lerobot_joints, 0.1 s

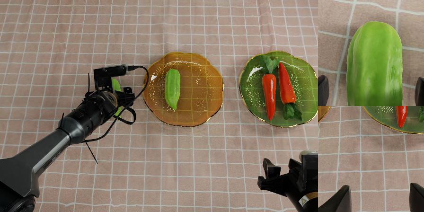R joints 0 44 -30 1 42 0, 210 -294 153, 58 0 -81, -1 -100 -1, 51. L joints -28 115 -73 26 34 -57, 419 128 28, 42 7 -90, 15 -99 0, 78. Camera 154 -27 745, 31 2 -95, 1 -100 -2
{"right_j1.pos": -0.2, "right_j2.pos": 44.5, "right_j3.pos": -29.5, "right_j4.pos": 0.6, "right_j5.pos": 42.2, "right_j6.pos": -0.3, "right_grip.pos": 50, "left_j1.pos": -28.1, "left_j2.pos": 114.7, "left_j3.pos": -73.5, "left_j4.pos": 26.1, "left_j5.pos": 33.6, "left_j6.pos": -57.3, "left_grip.pos": 77}

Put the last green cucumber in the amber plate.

{"right_j1.pos": -0.2, "right_j2.pos": 44.5, "right_j3.pos": -29.5, "right_j4.pos": 0.6, "right_j5.pos": 42.2, "right_j6.pos": -0.3, "right_grip.pos": 51, "left_j1.pos": -28.0, "left_j2.pos": 115.7, "left_j3.pos": -73.8, "left_j4.pos": 26.4, "left_j5.pos": 33.1, "left_j6.pos": -57.7, "left_grip.pos": 77}
